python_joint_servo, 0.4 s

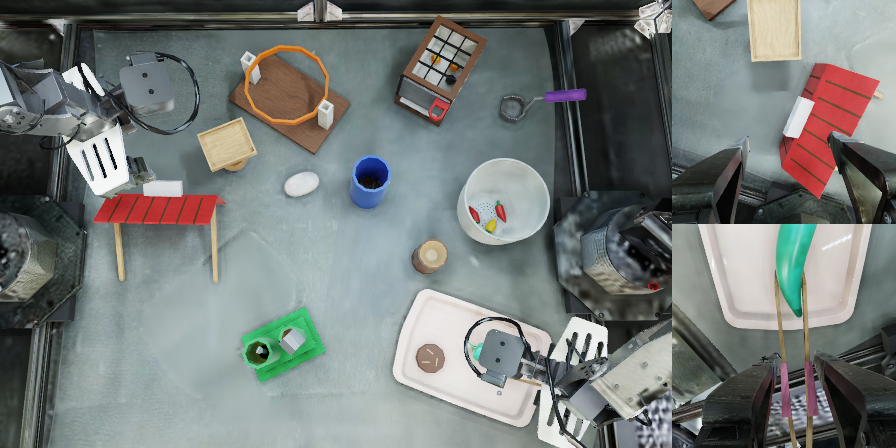R joints 45 -13 42 6 63 64, -183 -315 100, -4 -10 -99, 93 -38 0, 24. L joints 26 -27 37 0 65 3, 119 238 181, 10 -24 -97, -92 -38 0, 64. Camera -122 -7 845, 21 -2 -98, -1 -100 2
right.servo_j([0.779, -0.230, 0.729, 0.108, 1.105, 1.125])
right.gripper.move(0.024)
left.servo_j([0.462, -0.479, 0.649, -0.008, 1.131, 0.049])
left.gripper.move(0.064)

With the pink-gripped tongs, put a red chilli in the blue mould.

right.servo_j([0.784, -0.229, 0.726, 0.112, 1.103, 1.115])
right.gripper.move(0.000)
left.gripper.move(0.065)
